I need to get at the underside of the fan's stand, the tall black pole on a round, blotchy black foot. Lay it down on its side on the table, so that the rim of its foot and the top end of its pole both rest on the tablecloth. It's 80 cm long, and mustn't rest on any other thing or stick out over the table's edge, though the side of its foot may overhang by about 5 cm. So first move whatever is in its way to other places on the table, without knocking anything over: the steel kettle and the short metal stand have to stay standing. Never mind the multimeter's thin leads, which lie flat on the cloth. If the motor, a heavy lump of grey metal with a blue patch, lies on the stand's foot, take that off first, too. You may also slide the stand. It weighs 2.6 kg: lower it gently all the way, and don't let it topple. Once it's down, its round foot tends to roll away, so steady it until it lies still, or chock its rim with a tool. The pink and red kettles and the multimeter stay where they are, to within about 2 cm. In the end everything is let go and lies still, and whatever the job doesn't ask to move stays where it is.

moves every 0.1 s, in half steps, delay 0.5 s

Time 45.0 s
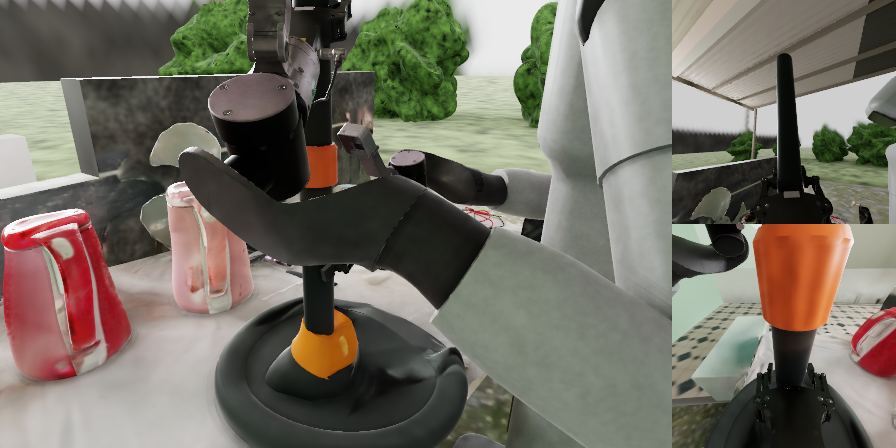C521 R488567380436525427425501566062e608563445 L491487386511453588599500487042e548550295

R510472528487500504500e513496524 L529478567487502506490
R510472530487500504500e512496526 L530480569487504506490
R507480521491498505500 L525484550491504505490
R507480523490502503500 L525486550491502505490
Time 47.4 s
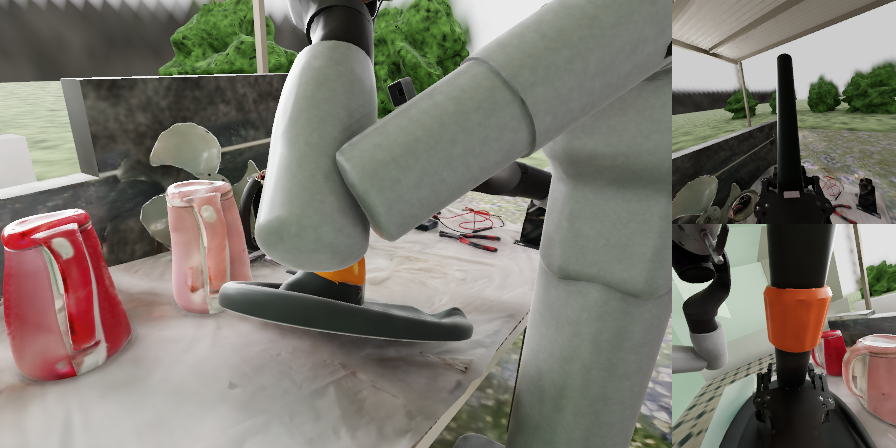C521 R497538417412484456453535581062e633565441 L511477454515499599599507485042e495530329

R513490536486516496500e520496491 L514504544492500503490
R515486551483522493500e522494487 L516508559490500503490
R513488534490516497500 L513506546494500501490
R513490536488516496500 L513508546493500503490e495470536
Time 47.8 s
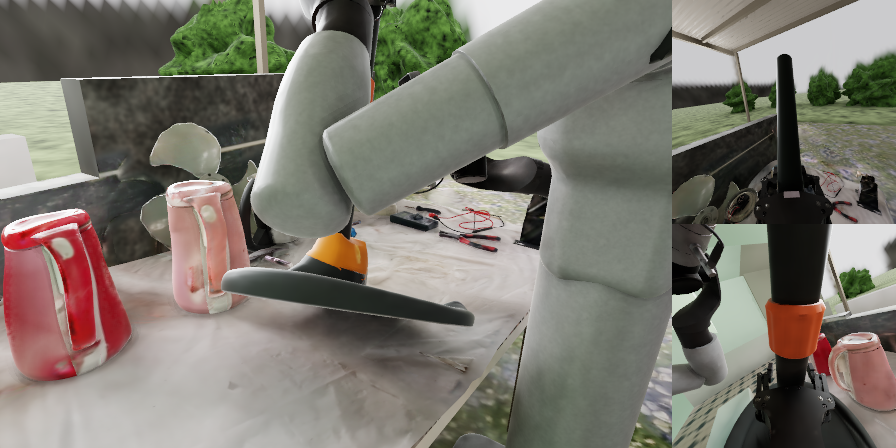C521 R499534425406482471466545582062e638565435 L514478464515506599598508484042e493528341

R515490553483520493500 L518512559490500503490e495460546
R512490542486516496500e510498497 L517510551492500503490
R512492542486514496500e511498508 L517512551492500503490
R515494549485516494500 L517516561490500503490
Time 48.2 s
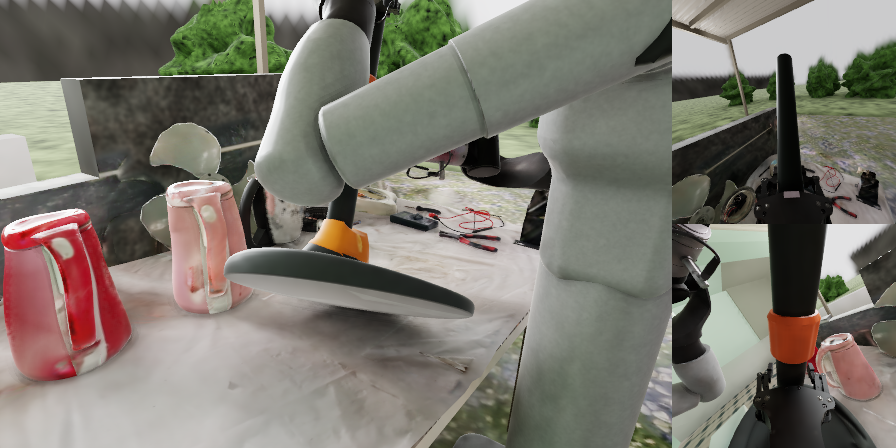C521 R502531434403483485478554581062e642564431 L517481475515514598598509484042e492523352

R515492547489514494500 L516514555492500503490
R516496545486512496500e505498505 L516516553490500503490e504460539
R517498551484514496500e506498511 L517520561490500503490e508454544
R514498544490510497500 L516516553492502503490
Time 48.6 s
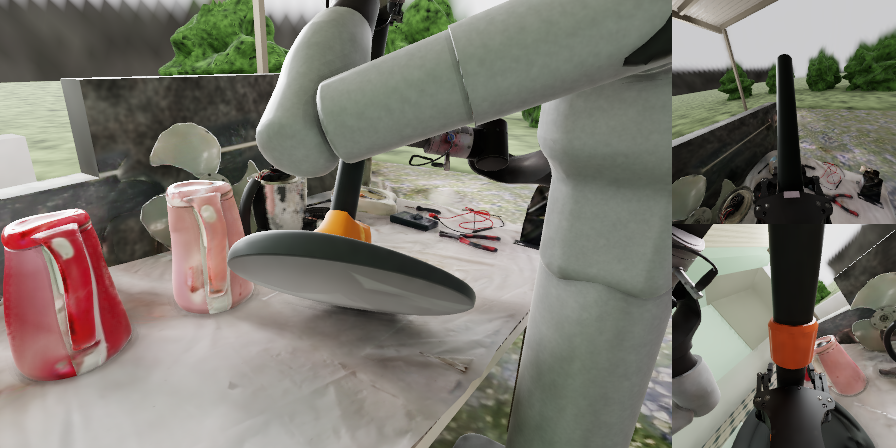C521 R504529443401486499490563577062e643563427 L520484485515521597598509483042e492518361

R511498538490508499500 L515516547492502503490
R511502538490506499500 L512516544492500503490
R511502532492506499500e509498520 L511512538493500503490
R507502521496504499500e512498528 L507504523e502470512
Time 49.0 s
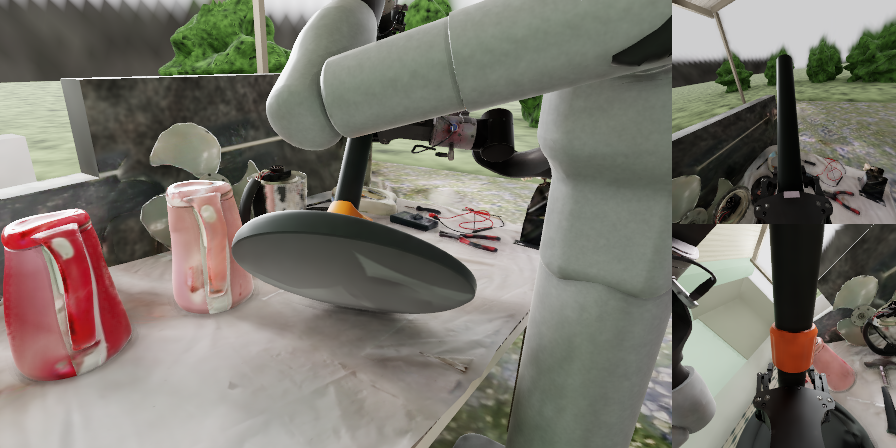C521 R507528452401490510500572570062e644563426 L523489496514529595598510483042e493512370

R504500513498500500500 L503502519498498502490e499468508
R504502515496502499500 L501502520
R505504519 L503504519498500502490
R504504515498500500500e508498513 L504502517
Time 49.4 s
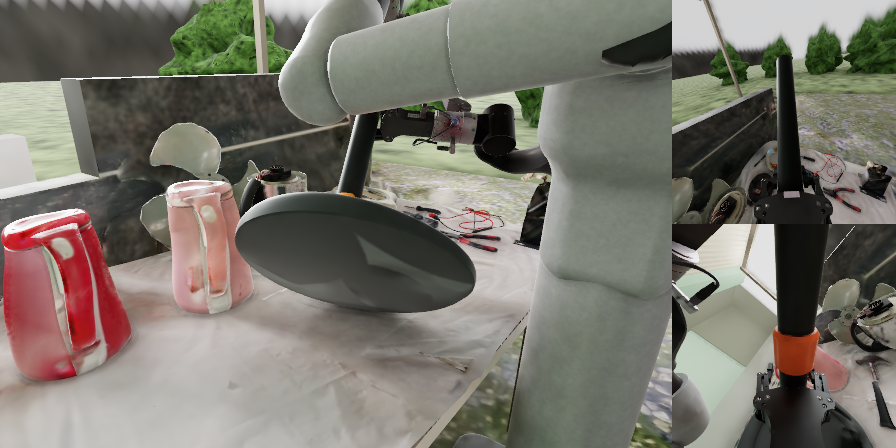C521 R509529460402493516505577563062e644563427 L526493506514535592598511481042e496507377

R504504513498500500500e508498515 L502500514498500500490
R504504513498502500500 L502500514e501476506
R504504513 L504500513498500502490e501472504
R504504513498502500500 L502500512
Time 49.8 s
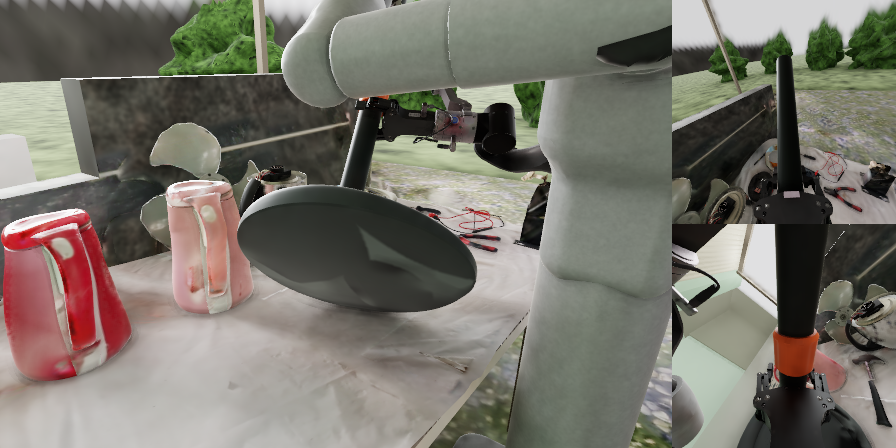C521 R510529463402494518506579561062e645563430 L527495510513538591598511481042e497502380

R503504508498500500460 L501496508
R501504504500500500460 L499494504
R502502500500500500460 L500494502
R500496498500500502460 L500494502
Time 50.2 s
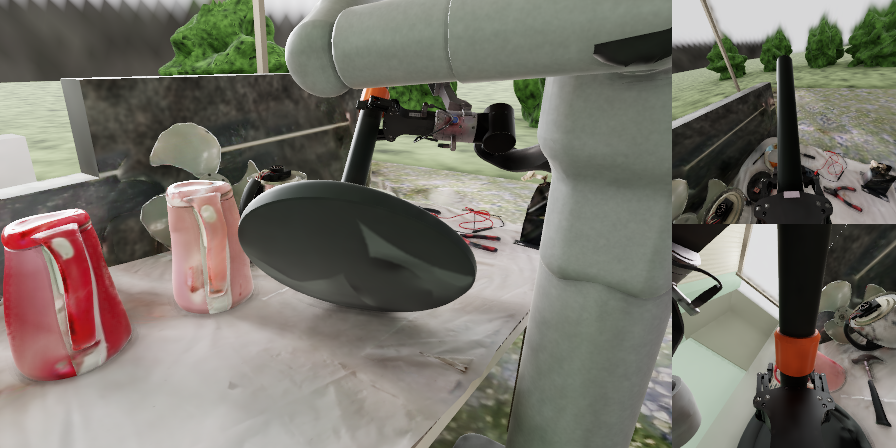C521 R510529465402494518506580560062e646563431 L528497512514540591597511480042e498500382

R500496498500500502460 L500494502
R500498498500498502460 L498494502
Re503498508 L498494502
L500494502
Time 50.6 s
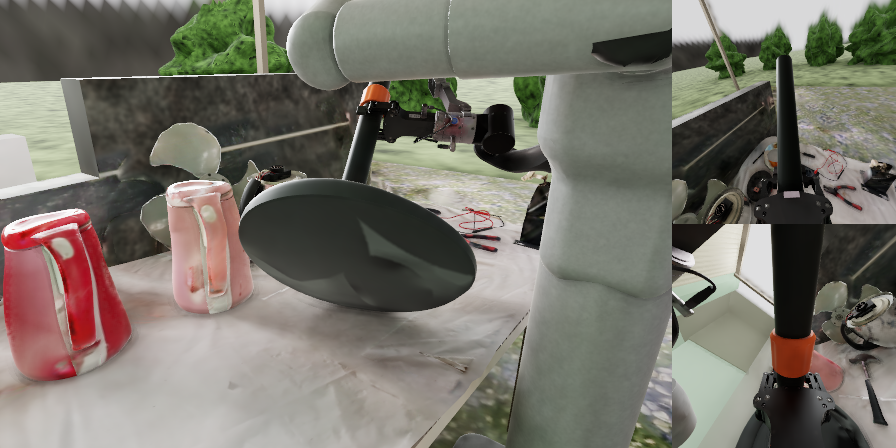C521 R510530467402494519507581559044e646563431 L528498513514541590597511480042e498498382

L498494502
L498494502
L498494502
L498494502
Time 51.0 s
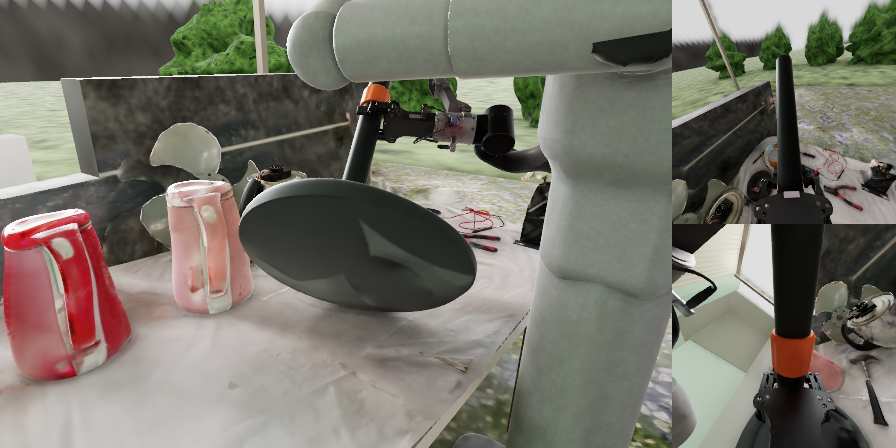C521 R511530467402494519506581559044e646563431 L528498513514541590597511480042e498498382

L500494502
L500494502
L500494502
L500494502
L500494502
L500494502
L500494502
L500494502502500500521
L500494502502500500521
L500496500500500500518
L500504498498500500505
L500504498
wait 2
